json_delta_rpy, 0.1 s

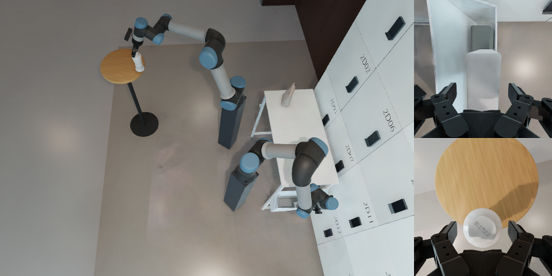R 721 -517 339, 33 -9 -94, -25 -97 0, 72. L -468 521 -113, 1 -25 -97, -3 97 -25, 74. Camera 336 950 1824, -4 -45 -89, -100 7 2

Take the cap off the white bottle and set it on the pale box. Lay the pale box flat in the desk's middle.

{"right": {"grip": 0.38}, "left": {"grip": 0.40}}
